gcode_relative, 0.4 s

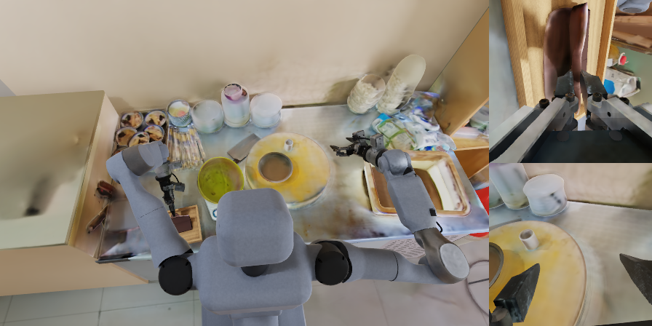R 540 -435 230, 74 34 -58, 41 -91 -1, 88. L 321 329 60, -68 -13 -72, -71 -13 69, 9. Camera -161 25 1273, 51 -2 -86, -7 -100 -1

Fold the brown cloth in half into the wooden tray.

T2 G91 G1 X-0.2 Y-0.5 Z0.5 A-0.1 B0.0 C0.1 S0.0
